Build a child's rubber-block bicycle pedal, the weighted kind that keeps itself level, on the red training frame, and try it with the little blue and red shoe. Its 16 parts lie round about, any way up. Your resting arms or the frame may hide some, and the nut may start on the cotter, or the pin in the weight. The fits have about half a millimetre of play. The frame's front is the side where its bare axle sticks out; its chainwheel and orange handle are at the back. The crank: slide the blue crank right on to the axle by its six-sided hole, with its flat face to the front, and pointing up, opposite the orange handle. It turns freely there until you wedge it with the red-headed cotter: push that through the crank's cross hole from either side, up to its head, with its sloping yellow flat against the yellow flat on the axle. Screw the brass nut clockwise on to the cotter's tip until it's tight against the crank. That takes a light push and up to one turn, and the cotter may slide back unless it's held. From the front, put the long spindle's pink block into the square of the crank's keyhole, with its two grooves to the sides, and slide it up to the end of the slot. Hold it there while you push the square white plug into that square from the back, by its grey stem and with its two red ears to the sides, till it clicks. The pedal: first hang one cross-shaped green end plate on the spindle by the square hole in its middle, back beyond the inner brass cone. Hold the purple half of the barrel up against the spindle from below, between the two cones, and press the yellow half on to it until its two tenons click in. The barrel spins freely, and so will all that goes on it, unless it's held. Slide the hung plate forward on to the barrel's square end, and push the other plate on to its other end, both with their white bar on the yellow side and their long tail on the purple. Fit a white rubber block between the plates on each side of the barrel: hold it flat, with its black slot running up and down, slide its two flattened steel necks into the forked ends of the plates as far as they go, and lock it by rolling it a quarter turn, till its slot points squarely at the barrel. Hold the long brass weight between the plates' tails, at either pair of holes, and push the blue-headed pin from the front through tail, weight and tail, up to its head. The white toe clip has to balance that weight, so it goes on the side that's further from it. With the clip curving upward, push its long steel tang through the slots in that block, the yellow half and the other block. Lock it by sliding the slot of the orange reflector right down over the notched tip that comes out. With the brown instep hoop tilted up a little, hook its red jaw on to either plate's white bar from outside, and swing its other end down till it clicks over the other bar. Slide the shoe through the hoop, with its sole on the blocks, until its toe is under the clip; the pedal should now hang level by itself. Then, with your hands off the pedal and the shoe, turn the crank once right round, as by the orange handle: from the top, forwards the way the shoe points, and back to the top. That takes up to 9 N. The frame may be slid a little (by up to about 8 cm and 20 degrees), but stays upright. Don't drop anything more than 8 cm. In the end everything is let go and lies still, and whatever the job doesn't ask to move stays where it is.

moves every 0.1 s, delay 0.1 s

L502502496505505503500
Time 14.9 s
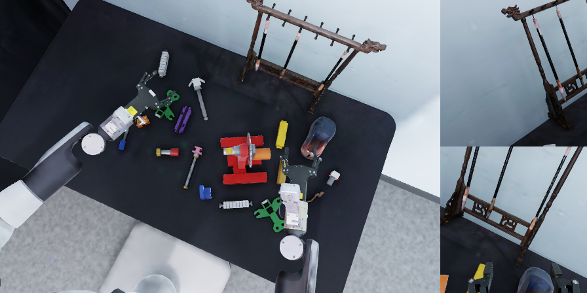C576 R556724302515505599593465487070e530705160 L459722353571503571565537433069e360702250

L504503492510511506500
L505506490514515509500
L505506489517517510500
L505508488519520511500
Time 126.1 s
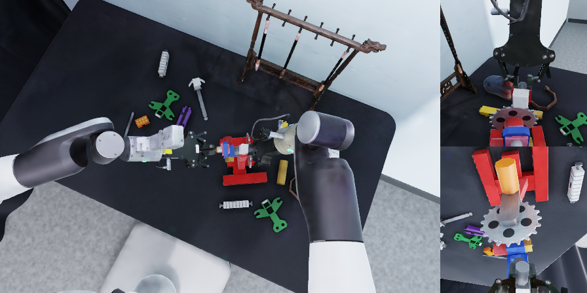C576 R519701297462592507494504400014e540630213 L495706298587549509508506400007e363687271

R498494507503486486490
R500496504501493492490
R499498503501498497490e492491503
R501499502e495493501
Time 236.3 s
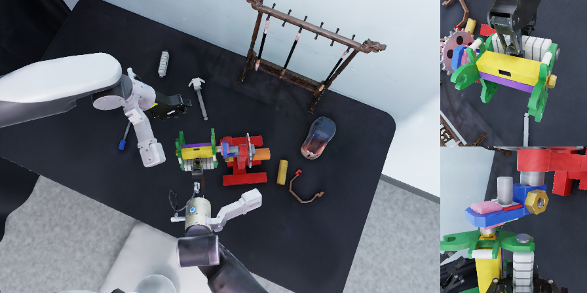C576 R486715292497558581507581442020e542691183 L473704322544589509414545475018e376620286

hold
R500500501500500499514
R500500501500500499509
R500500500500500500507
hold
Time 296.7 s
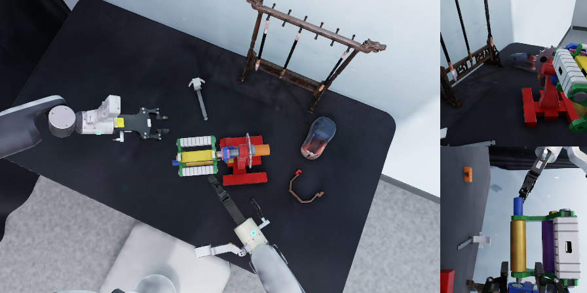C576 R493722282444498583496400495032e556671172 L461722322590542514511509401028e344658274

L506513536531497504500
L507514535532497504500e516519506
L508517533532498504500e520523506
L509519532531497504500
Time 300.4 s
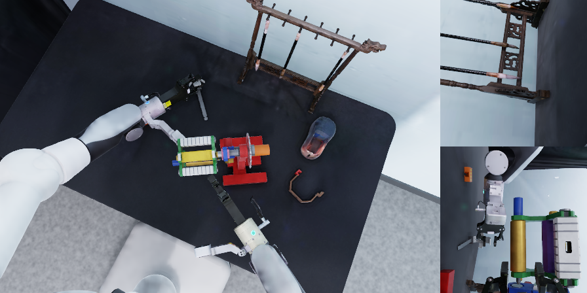C576 R493722282444498583496400495032e556671172 L483742363582506557505598482028e395686276

L501500500501501500471
L501500500501501500471
L500501500500500501482
hold
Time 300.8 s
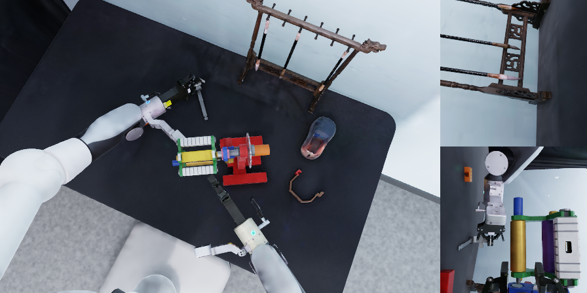C576 R493722282444498583496400495032e556671172 L484741363582506557506598482003e396687276

hold
hold
hold
hold
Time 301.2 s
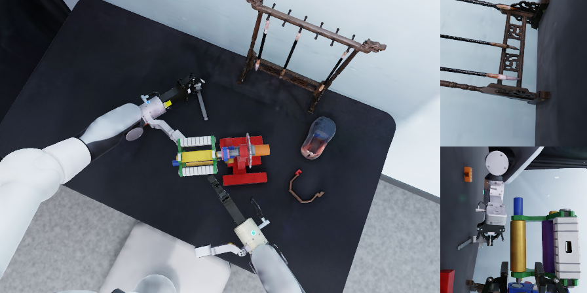C576 R493722282444498583496400495032e556671172 L484741363582506556505598482003e395686277

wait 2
R511494499499499501500 L497495501
R522488499498498501500 L495490503
R537478503499497501500 L491479505501502500497
R543472506498496502500 L490469505502503499497
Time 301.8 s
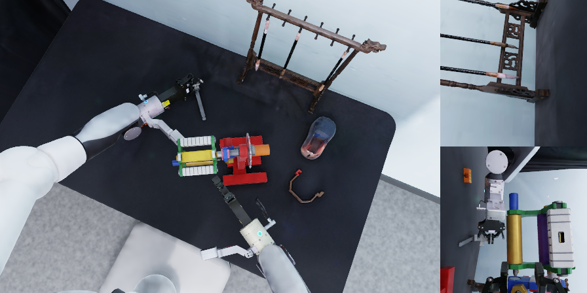C576 R498719281441499581498400498032e557669170 L482740363583508556503598481003e391684278

R544467513498496502500 L489461500503506500497
R540464517498495502500 L491458493504509501497
R529462526498494502500 L494452486505512501497
R520462533497494503500 L497448480506514500497
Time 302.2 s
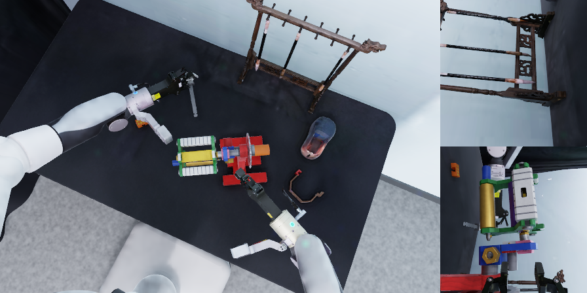C576 R512707285434500576503400503032e559662171 L479727361588508547500599485003e379675283

R504467534498494503500 L500451481505510499497
R495474531499495501500 L501458484504506498497
R490480528498495501500 L502463483503506498497
R487481529498496502500 L502464483502504498497
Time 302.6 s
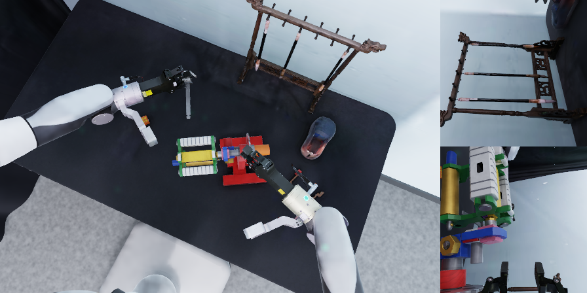C576 R514697297429501570507401508032e558660181 L479711353593505535498600491003e368666284

R483483530499496502500 L504462483502502497497
R480485529499496502500 L505462482502501496497e481492495
R479487528499496501500 L505462482501499496497e481494494
R478489525499497501500 L505465482500497496497
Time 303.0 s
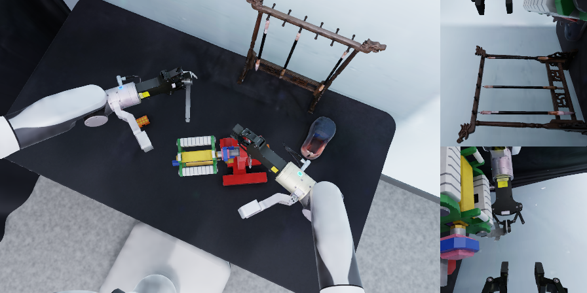C576 R507691307425500566510401511032e554660192 L480698346594502533500600494003e361661283

R479490523499497501500e488504522 L505469482500498496497
R486493515 L504476489501499497497
R490495512 L503480491500498498497
R491498511 L503482489500498498497
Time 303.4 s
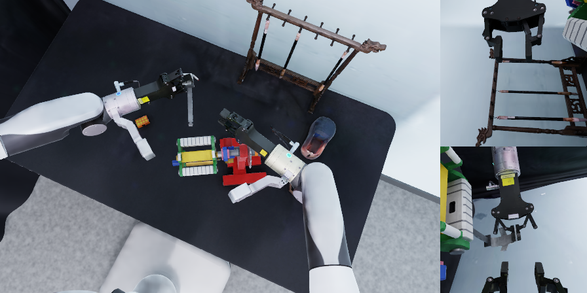C576 R501688315422500563510401513032e550661200 L482690340593500537503600494003e356659281

R490497511500499501500 L504482488500499497497
R492496509 L503485491
R493497508 L503487493500499498497
R496497506 L502489496
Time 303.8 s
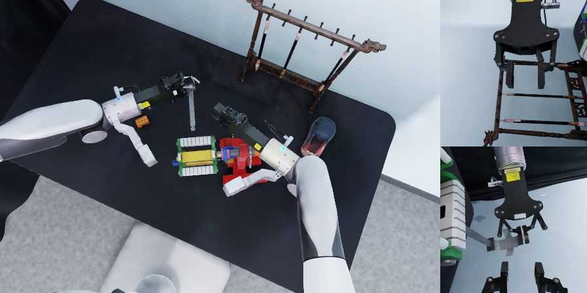C576 R497688318422500562511402513032e548661203 L483686336592499539504600493003e354658281

R498497504 L502491495
R500497502 L501492494500499498497
R501498501 L501492493
R500498501 L502493492
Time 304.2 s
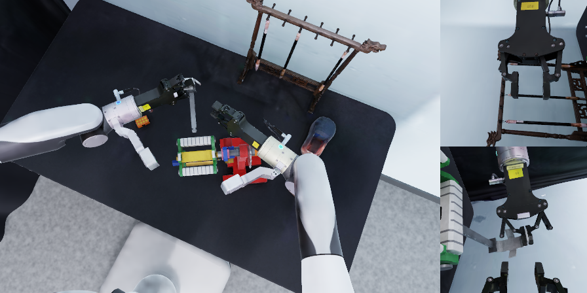C576 R496688319422500562511402513032e547661204 L483684334592498540505600493003e354658280

R500498501 L501495495
R500498501 L500495498
L500496500
L500496499
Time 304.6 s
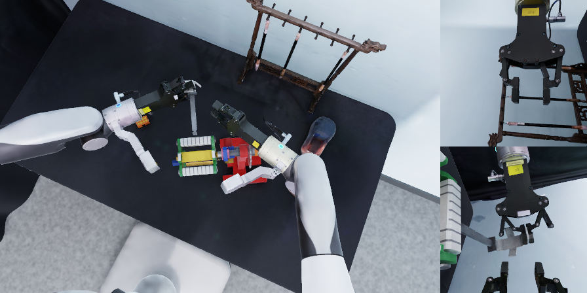C576 R496687319422500563511401513032e547661204 L483684333592498540505600493003e353658280

L501496499
L501496499
L500497500
L500498500
hold
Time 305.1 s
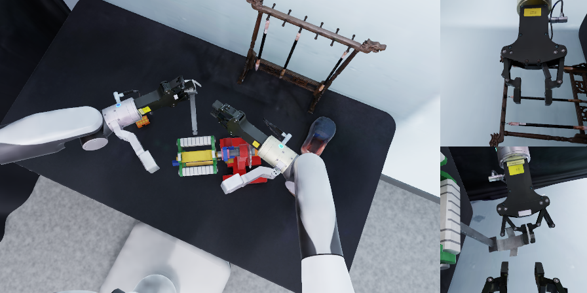C576 R496687319422500563511401513032e547661204 L483683333592497540506600493003e353658280

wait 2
L500500497
L501500494
L501501494
L500501496
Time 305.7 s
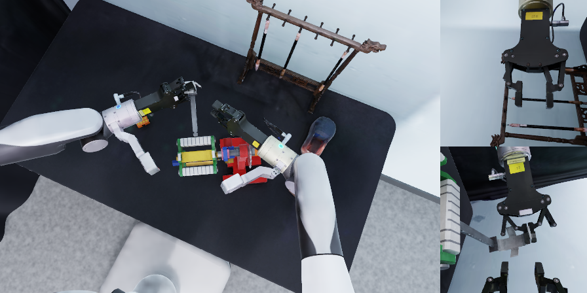C576 R496687319422500563511401513032e547661204 L484682331592497540507600493003e353658280

L500502497
L500502497
L500502496
L500502496
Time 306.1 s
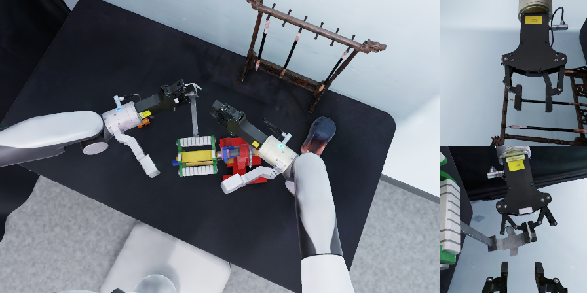C576 R496687319422500563511401513032e547661204 L484683330592497540507600493003e353658280

L500502496
L500502496
L500502497
L500502497
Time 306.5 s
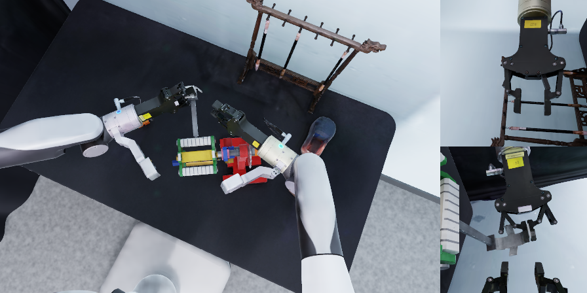C576 R496687319422500563511401513032e547661204 L484683329592497540507600493003e353658280

L500502497
L500502497
L500502498
L500502498
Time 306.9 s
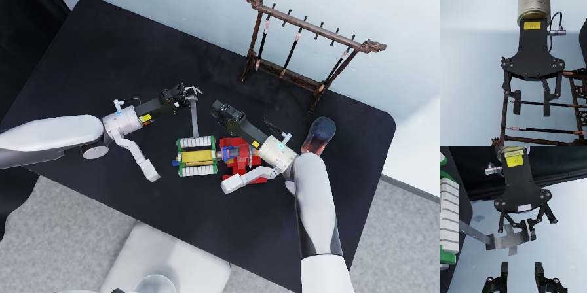C576 R496687319422500563511401513032e547661204 L484683328591496540507600493003e353658279

L500502498
L500502498
L500502498
L500502499
L501502499
hold
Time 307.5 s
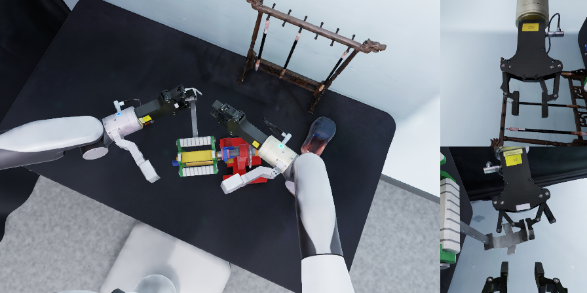C576 R496687319422500563511401513032e547661204 L484683327592497540507600493003e352658279

hold
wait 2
L500500498
L500500496
L500501493
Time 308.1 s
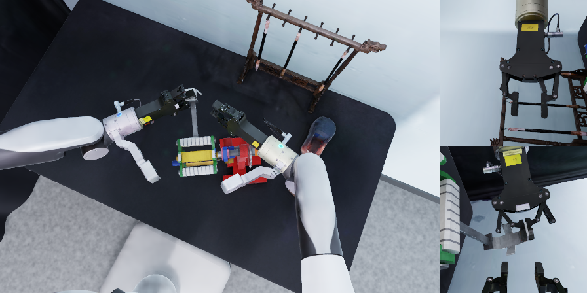C576 R496687319422500563511401513032e547661204 L484683327592497540506600493003e352659279

L499501493
L499501494
L500501495
L500500495500499500497
